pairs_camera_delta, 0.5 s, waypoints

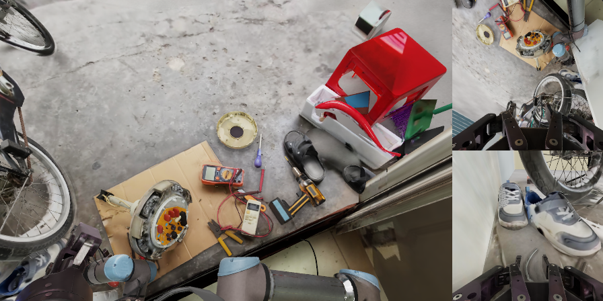R -580 486 999, -79 37 49, -16 -90 40, 41. L -236 150 393, -42 -16 90, -53 85 -9, 57. Camera 1138, 0 -42 -91

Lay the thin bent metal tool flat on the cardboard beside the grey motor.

R: position x=-1 y=+6 z=+13 rotation rx=-0.5 ry=+1.0 rz=-0.6 grip=+1 | L: position x=+0 y=+0 z=+0 grip=+1
